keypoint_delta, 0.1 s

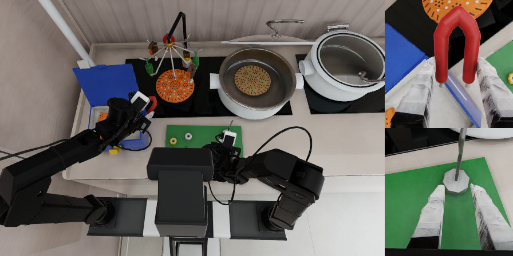R 124 763 262, 22 50 84, 97 0 -25, 31. L -171 631 324, 30 60 74, 79 28 -54, 43. Camera 844, -1 93 37, 100 1 0

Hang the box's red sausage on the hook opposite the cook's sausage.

R501501500496502501505502499 L527499484489473530502482507
